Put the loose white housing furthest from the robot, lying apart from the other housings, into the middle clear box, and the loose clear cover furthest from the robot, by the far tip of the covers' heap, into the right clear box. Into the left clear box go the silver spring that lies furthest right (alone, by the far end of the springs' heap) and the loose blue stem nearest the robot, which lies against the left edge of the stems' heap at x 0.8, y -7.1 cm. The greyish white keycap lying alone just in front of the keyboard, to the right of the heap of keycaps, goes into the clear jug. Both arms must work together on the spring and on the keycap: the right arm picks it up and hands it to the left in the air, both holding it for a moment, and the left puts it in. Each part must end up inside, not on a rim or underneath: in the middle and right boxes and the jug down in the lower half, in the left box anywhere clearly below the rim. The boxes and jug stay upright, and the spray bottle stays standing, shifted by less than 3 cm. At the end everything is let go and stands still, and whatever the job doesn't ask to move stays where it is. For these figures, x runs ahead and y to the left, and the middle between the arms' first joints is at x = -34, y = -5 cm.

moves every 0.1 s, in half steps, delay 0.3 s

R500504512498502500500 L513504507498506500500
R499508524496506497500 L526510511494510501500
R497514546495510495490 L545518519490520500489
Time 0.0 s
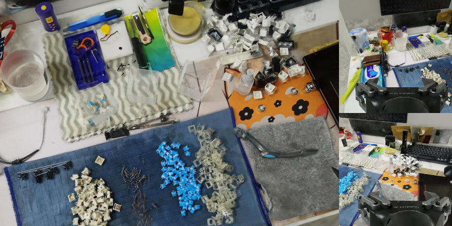C573 R587750310456560567584500555102e625707171 L427747260499558581600501501102e466698118

R496518562493514496490e606476584 L560520528487526502489e397480514
R493510554495510497492e626446582 L548516524489522502491e402472513
R497528544487508491490e634428606 L551518518489522502489
R495530556487512493492 L559522522487524502492
R496526552489508492494 L552518525489522502494e402484542
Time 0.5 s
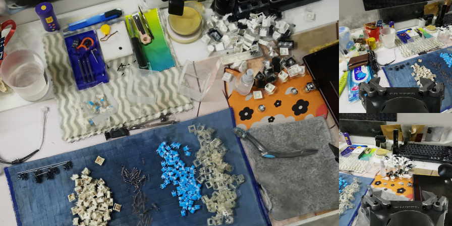C573 R587752320464563569589501547094e634709182 L436751265509564576599502487093e452697121

R495520556491510494491e558470620 L552518525489522504490e392474552
R497522565491514494492e546474627 L557524523487524506491
R499518559491510494494 L553520523489522504493
R498518561491510496491 L551520522489522504490
R499520569491514496492e506496611 L555526523487526506491
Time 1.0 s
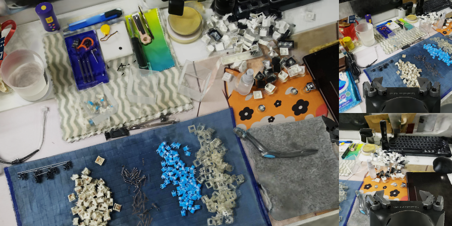C573 R586758333474571565593501536082e656698209 L449756270522572566595501467080e427692131

R502516564493512495494e503492600 L547522520489522506493
R502516564493512495490 L545522521491522506490
R499520569490516498492 L555524523488526508491e430460637
R497516565492514498494e483502586 L543522521490522508494e444460630
R501516566491512496491e483494586 L547526521490524510490e454458642
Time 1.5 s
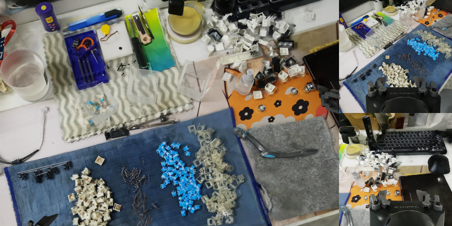C573 R586763348484577561597500525070e659697235 L463760276532578553586500449067e402683156

R504518570489514496492 L554530527487528512491e460450671
R503514566492514498494 L552530527487528514493e469442679
R498516563492514498490 L555536531486532520490e478428712
R499522567488516498492e464496580 L556540536485538524491e494414737
R499516565490514498494e465492573 L544540533485538526494e508408726
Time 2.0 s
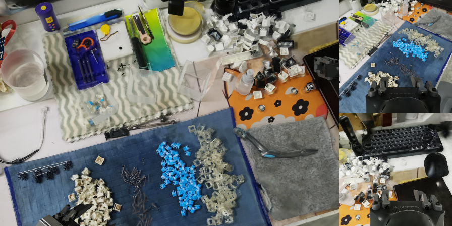C573 R586767364493583555599500512057e652700256 L476764281538582543577499436053e392677183

R505514568492514498491 L534544535486538530490e529402724
R501520567490516500492 L529540540490534531491e550412702
R500518561490514500494 L525526538494524519493
R502522560490514500490e455486562 L535528527493522513490
R504530560490516500492 L542532527493524513491
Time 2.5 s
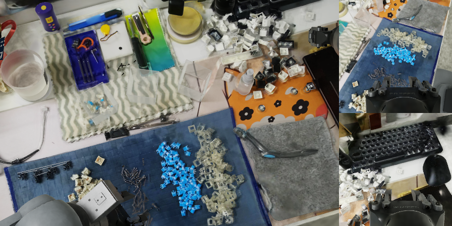C573 R585772379500588548600500500045e643700273 L492770287537589525558499419041e394667222

R504528552492514498494 L538526526496520509494
R503532537492512498492e461488543 L522530521496516509490
R505532527492510500493e468484537 L515534515498514510492e558470567
R506528522494508501495 L513532515498512508494e557464560
R505522517496508499500 L506526513498510508500
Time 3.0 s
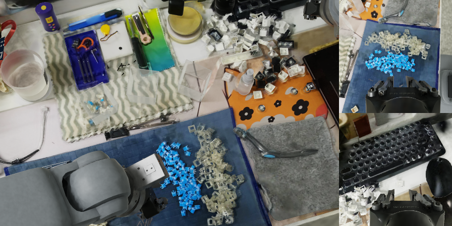C573 R585778392505591540599500488033e631699287 L502777293531594513540499409028e408659250

R500520512496506499500 L504520511499508506500
R500516510e489476522 L507514507499506504500e537474530
R502512509498504500500e496468522 L503514505e541466531
R511508508 L500512508501504504500
R507508507498502500500 L498512508499506504500
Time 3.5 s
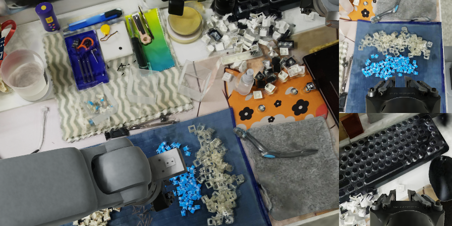C573 R584785396506593536598501482028e625698292 L506783295527596508531500405022e419655262

R499510504498502502500 L503512505500506502500e536474523
R499510506e491480516 L503512507e542470525
R499508504498502500500e495474517 L497508505501502504500
R507500504 L495504505
R505498503
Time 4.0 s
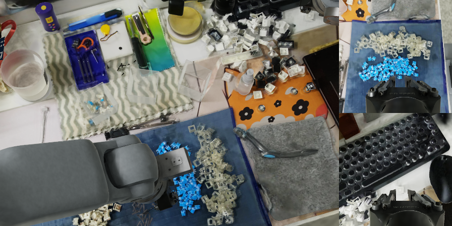C573 R585787398507594534598501479028e623695296 L507786295526596507527499404022e427649267

hold
hold
R499506496 L498508500500502500500
R496512491500498500500 L499518496500504500500
R496522491 L499526494
R498530491e499492504 L501530494e516510511
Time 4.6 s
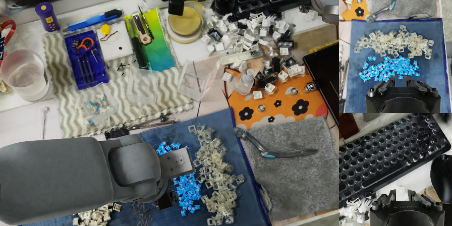C573 R585788398507594533598500479028e623692298 L507787296525597507526500404022e431647269

R503524495e498486508 L500524498e516504511
R504512499 L500516498
R502502502502498500472 L498508498500500500478
R500502502500498500472 L500504498498502500478
R500502500500500500482 L500502498498502500486
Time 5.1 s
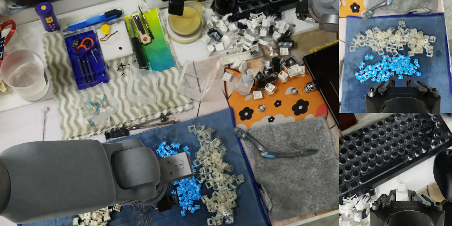C573 R585792397507594533598500480028e622691298 L506792295525597507525500403022e433649271

R502502500500500500484 L502502500500500500489
R500502498500500500484 L500502498500500500489
R498502498500500500484 L500502498500500500489
R496486497500494500490 L501494496
R496470497502490500490 L501488496
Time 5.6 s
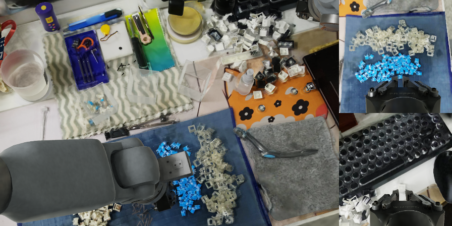C573 R585792397507594534598500480016e623690298 L506793296525597506525500403012e433649271

R488450489504482499490 L498476502502498500490
R473438480504474499490e540454492 L494468509504496501490
R467446479504476501490e534452494 L496472507
R464452475504478501490 L494470511504498499490
R458456465504478501490 L487466516504496501490e500462492
